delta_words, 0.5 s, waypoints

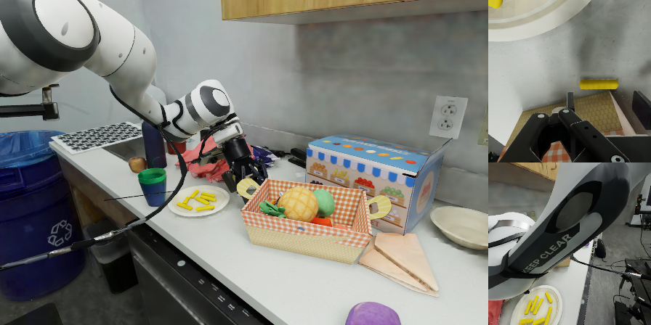R 22 393 698, 37 83 -41, 73 1 68, 63. Camera 432, -1 38 92, 100 3 0

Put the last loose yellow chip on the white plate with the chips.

R right 12 down 24 near 14 cw 1 close 1
